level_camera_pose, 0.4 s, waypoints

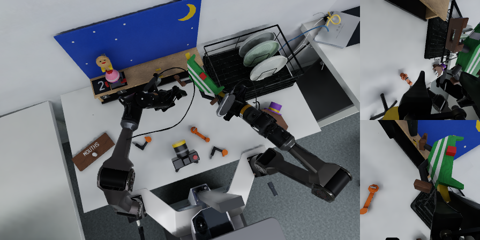R 174 832 341, -41 60 69, 41 -55 73, 16. L -11 860 341, 63 70 33, 64 -71 29, 70. Camera 1080, 0 96 28, 100 0 0
R543708335459560569541445573016 L497715335563570533564429529070

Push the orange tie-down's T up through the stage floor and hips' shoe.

R555705331461551576571464561000 L502727328552583521583445508071
